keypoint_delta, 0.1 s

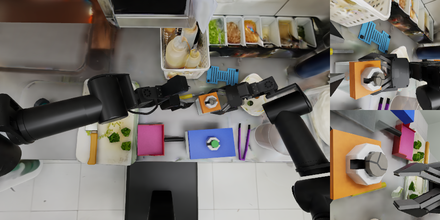R 197 659 118, -80 57 -19, -23 0 97, 64. L 94 595 137, 79 59 18, 22 0 -97, 47. Camera 707, 1 99 14, 100 -1 0

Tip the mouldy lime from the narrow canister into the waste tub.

R500500500497500510502500490 L502491498502500497499499506
